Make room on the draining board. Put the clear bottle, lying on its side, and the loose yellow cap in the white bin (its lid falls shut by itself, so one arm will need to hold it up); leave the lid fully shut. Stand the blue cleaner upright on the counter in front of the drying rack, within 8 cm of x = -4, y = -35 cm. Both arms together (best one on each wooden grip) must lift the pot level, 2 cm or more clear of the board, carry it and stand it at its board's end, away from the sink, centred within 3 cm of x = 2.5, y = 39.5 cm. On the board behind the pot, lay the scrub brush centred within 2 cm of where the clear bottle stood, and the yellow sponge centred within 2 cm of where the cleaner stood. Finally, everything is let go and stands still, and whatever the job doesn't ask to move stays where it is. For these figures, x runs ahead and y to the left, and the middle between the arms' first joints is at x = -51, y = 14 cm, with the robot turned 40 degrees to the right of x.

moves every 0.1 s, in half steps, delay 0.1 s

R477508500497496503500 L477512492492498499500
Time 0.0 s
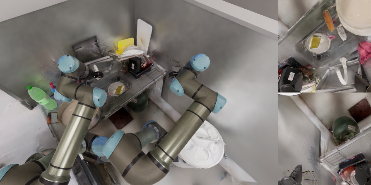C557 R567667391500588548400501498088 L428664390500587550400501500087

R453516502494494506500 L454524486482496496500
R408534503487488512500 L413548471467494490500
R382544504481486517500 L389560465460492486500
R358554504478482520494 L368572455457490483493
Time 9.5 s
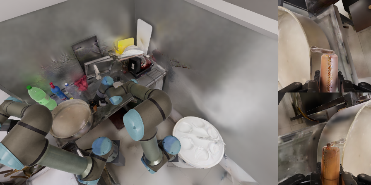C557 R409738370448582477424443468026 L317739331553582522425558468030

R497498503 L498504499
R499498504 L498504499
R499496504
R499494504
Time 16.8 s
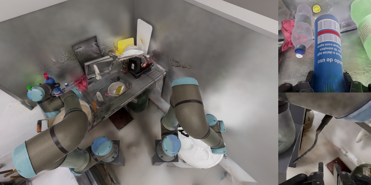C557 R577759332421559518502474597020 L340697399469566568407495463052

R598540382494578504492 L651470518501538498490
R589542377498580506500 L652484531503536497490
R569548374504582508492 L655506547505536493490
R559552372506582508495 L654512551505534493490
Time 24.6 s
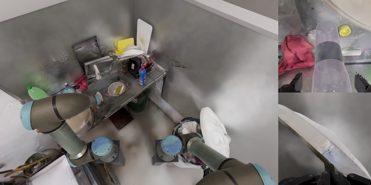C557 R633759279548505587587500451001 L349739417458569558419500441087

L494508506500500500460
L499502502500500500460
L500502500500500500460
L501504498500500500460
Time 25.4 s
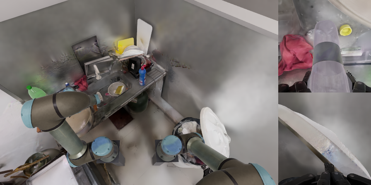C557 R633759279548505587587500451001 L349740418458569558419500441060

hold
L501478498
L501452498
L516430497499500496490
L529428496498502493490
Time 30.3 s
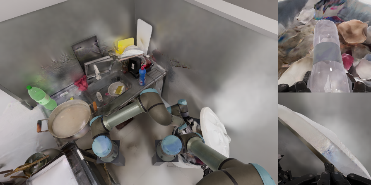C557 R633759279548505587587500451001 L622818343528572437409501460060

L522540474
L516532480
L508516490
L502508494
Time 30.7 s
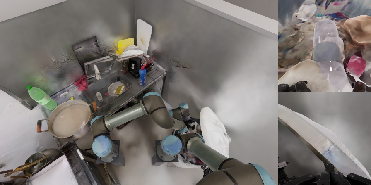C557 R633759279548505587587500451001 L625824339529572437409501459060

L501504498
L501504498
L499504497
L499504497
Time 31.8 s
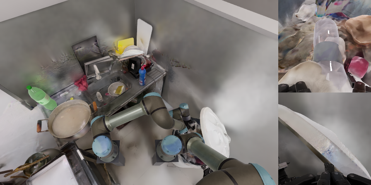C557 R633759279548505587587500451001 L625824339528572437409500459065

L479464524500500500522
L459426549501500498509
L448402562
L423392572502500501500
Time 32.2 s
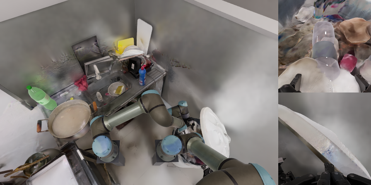C557 R633759279548505587587500451001 L619814346528572437409500460087

L408398573
L387412568507500505500
L375424564509500503500
L363436555511500504500
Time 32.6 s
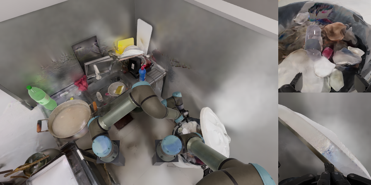C557 R633759279548505587587500451001 L599798358526575439408499460087

L360444554511500504500
L357450549511500506500
L356454546511500504500
L353458543511500504494
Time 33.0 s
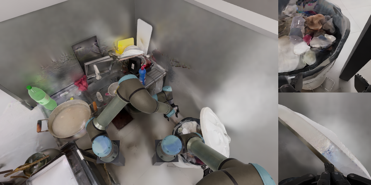C557 R633759279548505587587500451001 L573789367524580444408499460087

L351460542512500502494
L351460542512500502491
L352462540510500501500
L352462538510500501495
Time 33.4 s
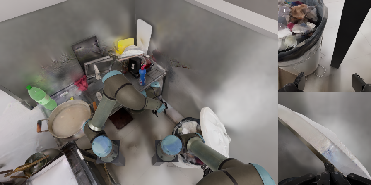C557 R633759279548505587587500451001 L549783374522583450408500460079

L350462538510500501500
L350460538511500500494
L350462538509500499500
L349462537509500499494
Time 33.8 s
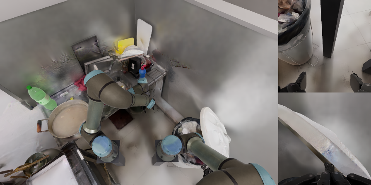C557 R633759279548505587587500451001 L518775381522587456408503460072

L349462535508500501500
L350462533508498501494
L350464533508498501500
L346466532510498501494
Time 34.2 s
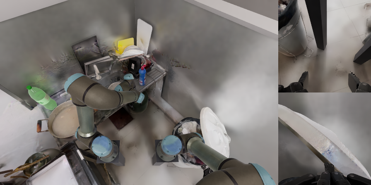C557 R633759279548505587587500451001 L490768388522589460409504459066

L347466530509500503500
L346466528511500504495
L348464528511498506500
L347464530513498507495
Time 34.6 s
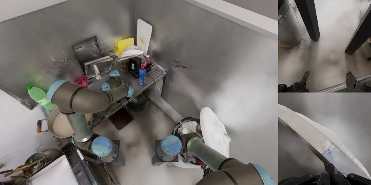C557 R633759279548505587587500451001 L462762393520592466409505459061

L346466528512498508500
L346468526512498508495
L344468525512496508500
L345470523512496508500
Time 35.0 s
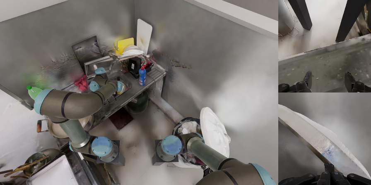C557 R633759279548505587587500451001 L434757398515595473409502458056

L345470523514496509500
L344472521514496509500
L344472521514496509500
L342472520512494508500
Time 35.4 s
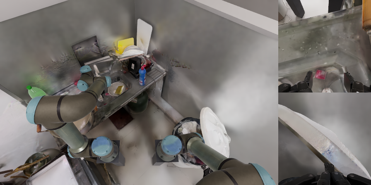C557 R633759279548505587587500451001 L405752402510598481410501456056

L344474521512494508500
L343476518512494508500
L343480518514496507500
L341484517513494507500
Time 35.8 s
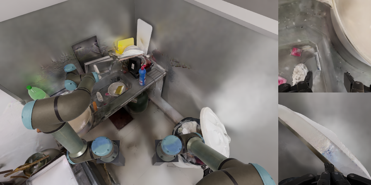C557 R633759279548505587587500451001 L376747405505599489412500453056

L341490517513494507500
L348504516513494507500
L353514513513496507500
L392536510509496505500
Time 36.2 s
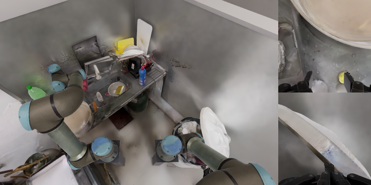C557 R633759279548505587587500451001 L348747408502600498414500450056

L425550507505496504500
L468554501
L484548498
L498528499
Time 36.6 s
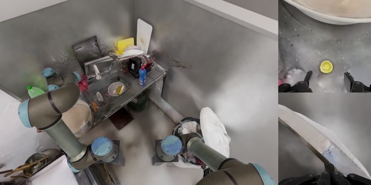C557 R633759279548505587587500451001 L339756409500600500414500448056

L500514500
hold
hold
L502520501
L503542503
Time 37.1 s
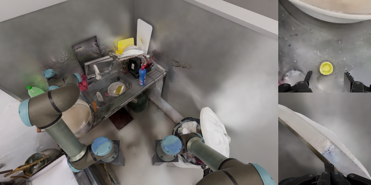C557 R633759279548505587587500451001 L339758409500600500414500448056

L503558503
L503558503
L502544501
L502530501
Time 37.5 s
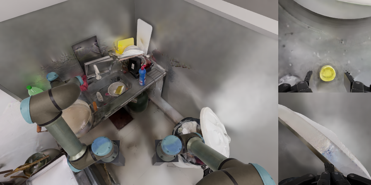C557 R633759279548505587587500451001 L339768410500600500414500448056

L500514500500502500460
L500510500500502500460
L500504500500500500460
L500502500500500500460
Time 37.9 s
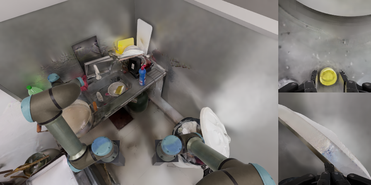C557 R633759279548505587587500451001 L339770410500600500414500449029

L502502501500500500471
L502502501500500500471
L500500500500500500471
L501500498
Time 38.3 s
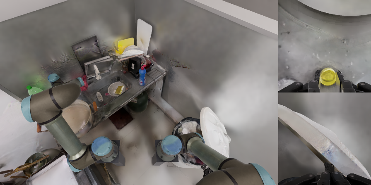C557 R633759279548505587587500451001 L339770410500600500414500448029

hold
hold
L501476498
L501452498
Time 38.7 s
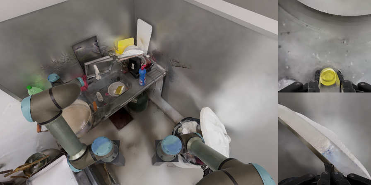C557 R633759279548505587587500451001 L339770409500600500414500449029

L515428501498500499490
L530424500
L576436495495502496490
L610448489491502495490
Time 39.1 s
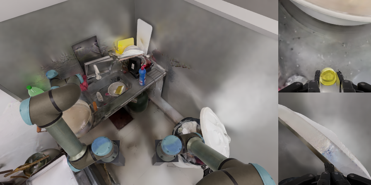C557 R633759279548505587587500451001 L345758409501600498414500449029

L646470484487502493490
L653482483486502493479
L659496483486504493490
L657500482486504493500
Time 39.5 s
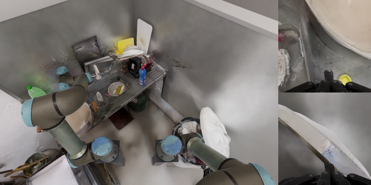C557 R633759279548505587587500451001 L372754406506599489413499451000

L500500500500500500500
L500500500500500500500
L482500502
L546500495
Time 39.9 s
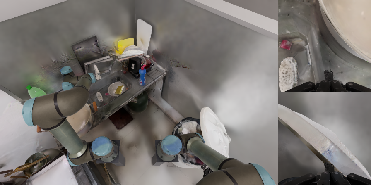C557 R633759279548505587587500451001 L380755405506599486412499452000

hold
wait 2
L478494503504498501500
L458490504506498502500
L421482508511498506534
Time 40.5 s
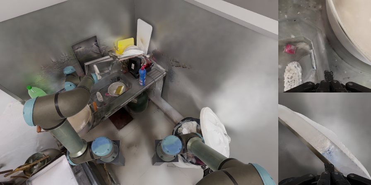C557 R633759279548505587587500451001 L377754405506599488413499451000

L400482511514498507534
L390486511516496508540
L399492510514496507540
L428506506511498506530
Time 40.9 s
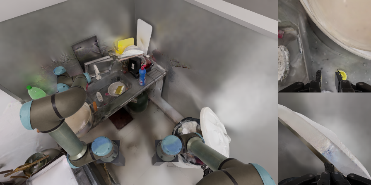C557 R633759279548505587587500451001 L358751407502600497414500449039

L449518505507498505517
L478530503
L491536501
L500524500
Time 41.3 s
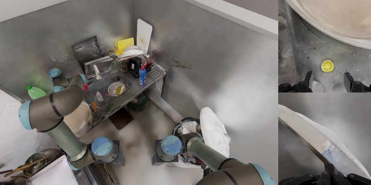C557 R633759279548505587587500451001 L352755408500600501415500448056

L501512498
hold
hold
L500526500
L500550500
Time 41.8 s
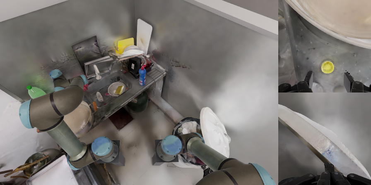C557 R633759279548505587587500451001 L352756407500600500415500448056

L500568500
L500568500
L500552500
L500538500
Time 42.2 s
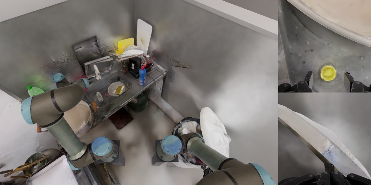C557 R633759279548505587587500451001 L352768408500600500415500448056

L500520500500500500460
L500514500500500500460
L500506500500500500460
L501504498500500500460
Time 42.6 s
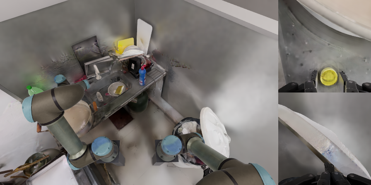C557 R633759279548505587587500451001 L352771408500600501415500448029

L501502498498500499470
L501502498498500499470
L501504498498500499470
hold
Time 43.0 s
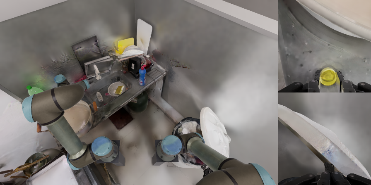C557 R633759279548505587587500451001 L352771408500600500415500448029

hold
hold
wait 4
L501478498
L501452498
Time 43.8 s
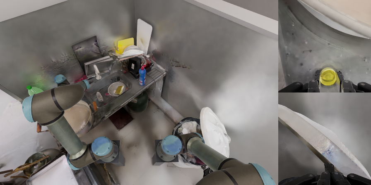C557 R633759279548505587587500451001 L352770407500600500415500448029

L515428499
L532424499498502499490
L580438495491502497490
L618452491485502495490
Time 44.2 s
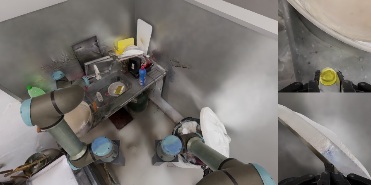C557 R633759279548505587587500451001 L358758407501600498414499449029

L650472490483502494490
L657484488483502494490
L662498486484502492490
L663502484483500494490
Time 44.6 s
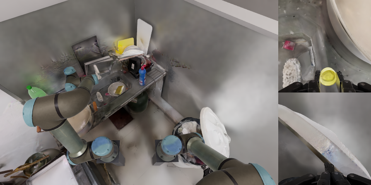C557 R633759279548505587587500451001 L386755405505599487414497450029

L664508482483500494490
L664510482483500494490
L662512480484502492490
L663512478485502495490
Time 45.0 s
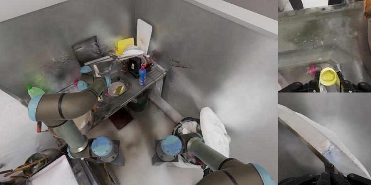C557 R633759279548505587587500451001 L416757401509597476413496450029

L664512476485502495490
L662514475485500495490
L660516474486500493490
L659518472485500495490
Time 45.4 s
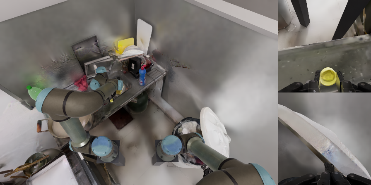C557 R633759279548505587587500451001 L445759397512594467413494451029

L661520471487500495490
L659522470487500495490
L660526468489500496490
L658526469487500495490
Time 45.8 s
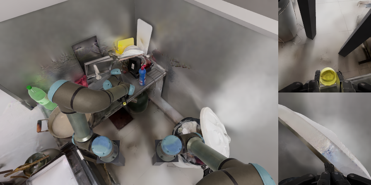C557 R633759279548505587587500451001 L474764391515590460413493452029

L661526471489500496490
L659528472489500494490
L659532470491500495490
L657536471489500494490
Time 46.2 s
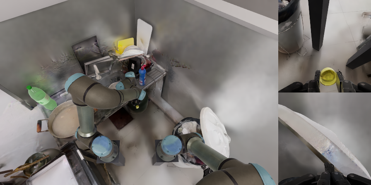C557 R633759279548505587587500451001 L503769386518587454413493452029

L659538470489500496490
L657538471491500497490
L658540469491498497490
L657540471491498495490
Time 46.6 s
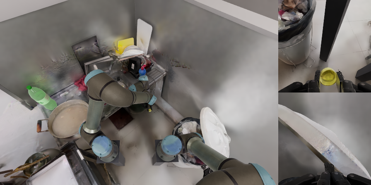C557 R633759279548505587587500451001 L532776381520583449412492452029

L657542471491498495490
L657542471494500494490
L655542471493500495490
L655542471492500493490
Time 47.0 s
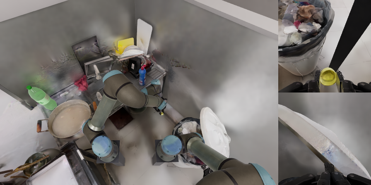C557 R633759279548505587587500451001 L561784375524580445413493452029

L657542471492498493490
L657542471494496494490
L658542469494496494490
L656542469494498494490
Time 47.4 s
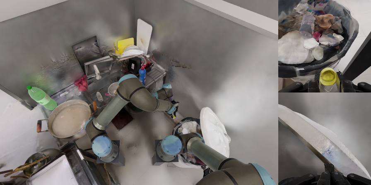C557 R633759279548505587587500451001 L590792371528576442413495450029

L654544466494498492490
L654546466494496492490
L650552462494496492490
L648558460494496492490
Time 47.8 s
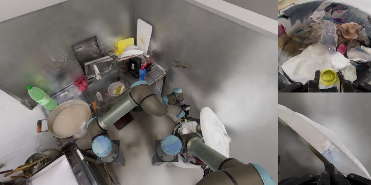C557 R633759279548505587587500451001 L618800365534573440414498449029

L641568451496496494490
L635578444498496495490
L609586439
L590590439
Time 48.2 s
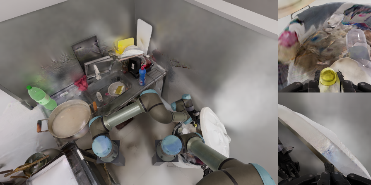C557 R633759279548505587587500451001 L642814355538570440415500447029

L557576448
L540560459
L523540472
L518530479
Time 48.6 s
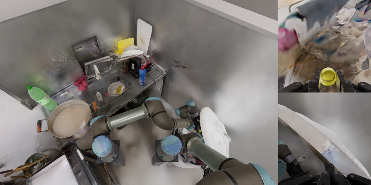C557 R633759279548505587587500451001 L651826348538570440415500447029

L508514488
L505506493
hold
hold
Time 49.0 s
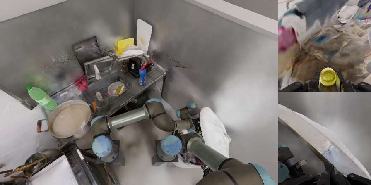C557 R633759279548505587587500451001 L652828346538570440415500447029

hold
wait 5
L499500502498500499516
L499498502498500499516
L489480513498500499516
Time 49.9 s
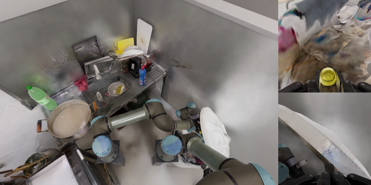C557 R633759279548505587587500451001 L652828346538570439415500447034

L477462528500500500512
L461426550
L451404559
L428392572499494502500
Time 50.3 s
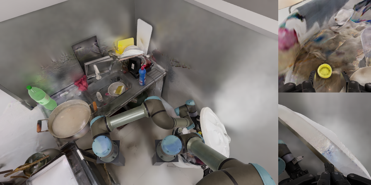C557 R633759279548505587587500451001 L646818353537570439415499447046

L412392575498488506500
L391402578496480511500
L382410575493476513500
L371426569492470516500
